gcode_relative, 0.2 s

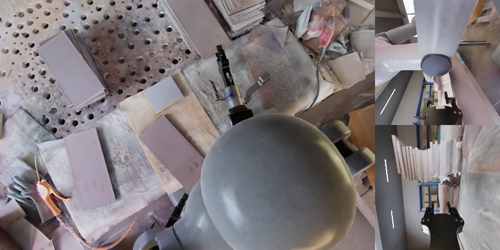R 435 -222 124, 97 -26 -4, -4 1 -100, 42. L 55 141 58, 51 -86 0, 0 0 -100, 35. Camera 134 84 1100, 13 -8 -99, -50 -87 0

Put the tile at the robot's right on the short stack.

T1 G91 G1 X-11.4 Y-0.3 Z0.6 A0.0 B0.0 C0.0 S42.8
T2 G91 G1 X0.0 Y0.0 Z0.0 A0.0 B0.0 C0.0 S33.9
